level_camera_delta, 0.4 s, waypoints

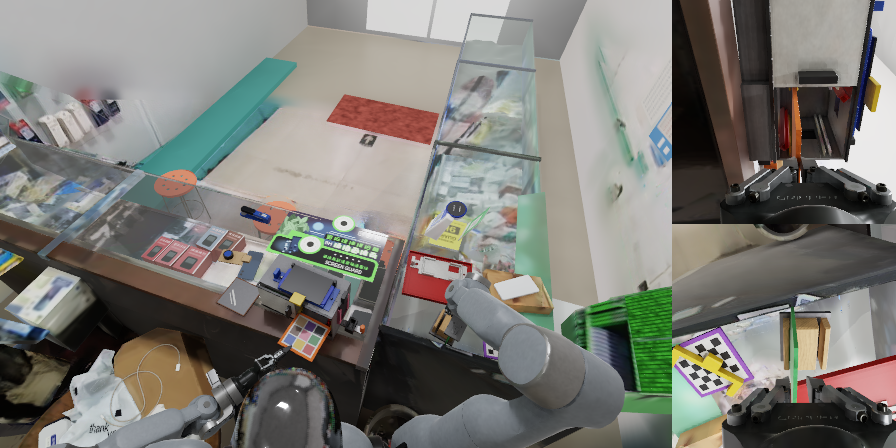R 379 992 515, 22 92 32, -82 0 57, 18. L -138 1081 460, 76 -1 65, 0 -100 -1, 5. Camera 1154, 0 74 67, 100 -1 0

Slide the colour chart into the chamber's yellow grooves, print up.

R500500500500500500501 L507500501500499500495
